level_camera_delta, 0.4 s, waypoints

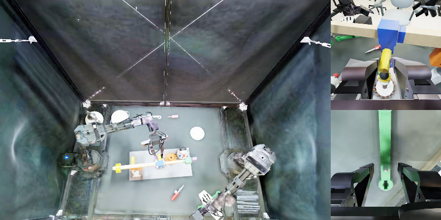R 268 1219 -8, 2 100 1, 56 0 -83, 39. L -15 1049 229, 26 50 -83, -95 -1 -30, 17. Camera 1256, 2 90 45, 100 -2 0

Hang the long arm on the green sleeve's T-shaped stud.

R506519500499499500499 L499501503501499500483
